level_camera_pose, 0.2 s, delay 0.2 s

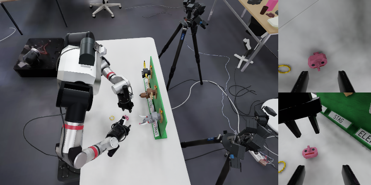R -107 1177 532, 38 50 78, 89 2 -45, 62. L -101 1188 658, 11 96 -24, 91 -19 -37, 48. Camera 1285, 0 82 57, 100 0 0
R473794383538550578589502455062 L475797415511596476591481463048

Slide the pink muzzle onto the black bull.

R473794383538550578589502455063 L473802410496597475597497476049
